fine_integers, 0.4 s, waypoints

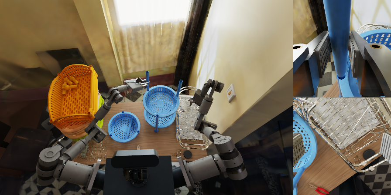R 452 -409 342, -2 2 -100, -69 -72 0, 81. L 637 -45 455, 55 -67 -50, -77 -64 0, 20. Camera -111 -48 1464, 52 1 -86, -3 -100 -3
45185,-40909,34234,-29107,11649,405,8060,63713,-4491,45509,21740,-10245,12604,2027

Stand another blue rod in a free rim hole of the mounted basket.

45198,-40914,34228,-29105,11658,412,8060,63626,-4856,44050,21718,-10305,12673,1590
